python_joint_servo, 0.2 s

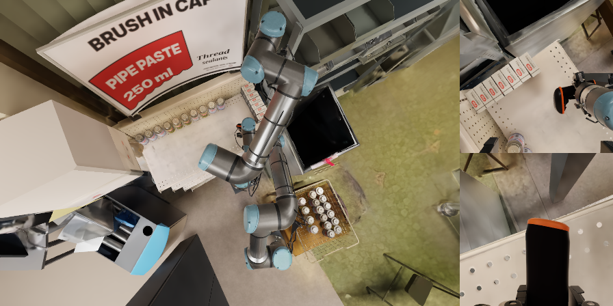R joints 158 -49 71 -113 -93 -1, 165 489 82, 6 0 -100, -94 35 -5, 39. L joints 128 -90 52 -51 -90 -105, 237 605 572, 0 0 -100, -59 -81 0, 88. Camera -73 251 1365, 6 14 -99, 90 -44 -1
right.servo_j([2.766, -0.857, 1.232, -1.969, -1.628, -0.017])
right.gripper.move(0.039)
left.servo_j([2.243, -1.571, 0.900, -0.898, -1.574, -1.839])
left.gripper.move(0.088)

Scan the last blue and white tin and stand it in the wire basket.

right.servo_j([2.828, -0.774, 1.197, -1.996, -1.572, -0.052])
right.gripper.move(0.000)
